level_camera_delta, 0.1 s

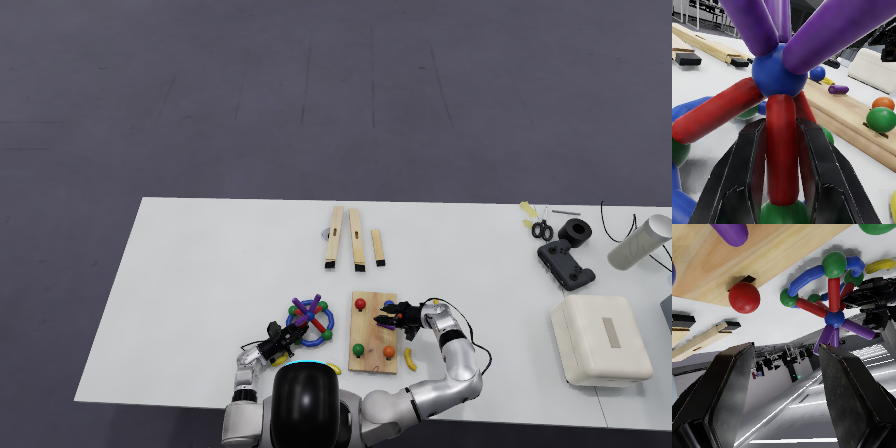R 123 1064 388, -74 61 27, -55 -33 -77, 37. L -90 1132 378, 83 -1 56, 53 -33 -78, 17. Camera 1184, 0 84 54, 100 0 0

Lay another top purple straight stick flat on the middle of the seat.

R458493504487517502501 L500500500500500500483
